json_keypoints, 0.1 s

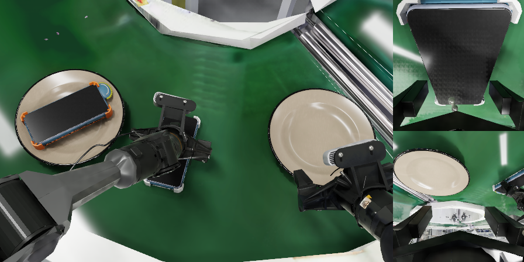R 278 -196 192, 62 27 -74, -40 92 -1, 83. L 361 79 30, 49 -5 -87, 11 99 0, 83. Camera 11 8 871, 41 3 -91, 14 -99 3
{"right": {"points": [204.3, -228.6, 281.0, 299.2, -243.8, 192.5, 257.6, -149.2, 191.9]}, "left": {"points": [301.7, 85.2, 134.5, 366.3, 130.2, 30.4, 355.1, 28.2, 29.9]}}

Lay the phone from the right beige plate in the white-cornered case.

{"right": {"points": [204.3, -228.6, 280.9, 299.2, -244.0, 192.3, 257.4, -149.0, 191.8]}, "left": {"points": [301.8, 84.9, 139.3, 366.3, 130.6, 35.2, 355.2, 27.5, 34.7]}}
